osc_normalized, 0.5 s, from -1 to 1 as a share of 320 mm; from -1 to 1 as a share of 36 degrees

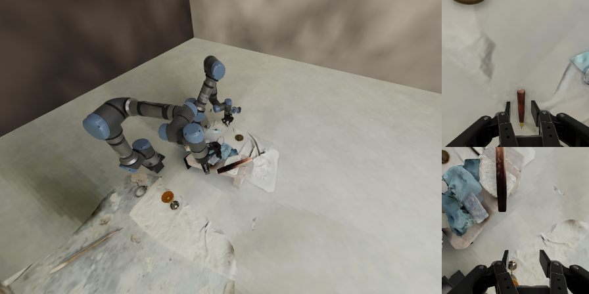R 588 -283 510, 6 7 -100, 77 -64 0, 53. L 291 518 23, 0 0 -100, -72 -70 0, 37. Camera 865 -590 1245, -31 52 -80, 86 51 0

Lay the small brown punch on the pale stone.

[0.000, 0.000, 0.000, 0.000, 0.000, 0.000, -0.21, 0.002, 0.000, -0.016, 0.000, 0.000, 0.000, 0.16]
